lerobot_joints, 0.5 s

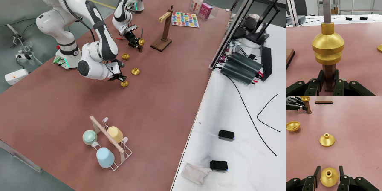R joints -6 11 -16 -139 59 121 -148, 452 -541 105, 15 71 -69, 98 -17 3, 40. L joints -61 53 -16 -101 119 115 -149, 370 -119 33, 90 -29 -32, -30 -95 2, 25. Camera 848 -1136 859, -22 56 -80, 89 45 7
{"right_j1.pos": -6.0, "right_j2.pos": 11.4, "right_j3.pos": -16.3, "right_j4.pos": -139.3, "right_j5.pos": 59.5, "right_j6.pos": 120.9, "right_j7.pos": -147.8, "right_grip.pos": 44, "left_j1.pos": -61.3, "left_j2.pos": 52.8, "left_j3.pos": -15.8, "left_j4.pos": -100.5, "left_j5.pos": 119.2, "left_j6.pos": 114.9, "left_j7.pos": -149.4, "left_grip.pos": 28}

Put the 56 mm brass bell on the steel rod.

{"right_j1.pos": -6.0, "right_j2.pos": 13.3, "right_j3.pos": -16.7, "right_j4.pos": -137.9, "right_j5.pos": 56.4, "right_j6.pos": 120.8, "right_j7.pos": -147.3, "right_grip.pos": 45, "left_j1.pos": -61.3, "left_j2.pos": 52.8, "left_j3.pos": -15.8, "left_j4.pos": -100.5, "left_j5.pos": 119.2, "left_j6.pos": 114.9, "left_j7.pos": -149.4, "left_grip.pos": 0}
